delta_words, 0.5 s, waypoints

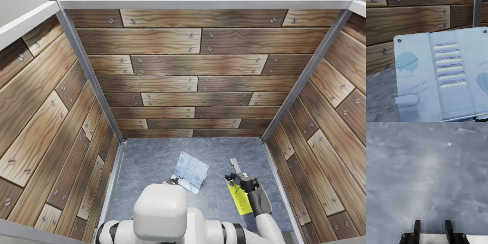R 337 1157 498, -15 82 55, 97 0 25, 36. L -41 1144 466, 57 22 79, 80 7 -60, 4. Camera 1173, 0 75 66, 100 0 0

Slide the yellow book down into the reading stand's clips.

R right 1 down 3 near 28 tipnear 1 ccw 3 open 1 L right 0 close 4
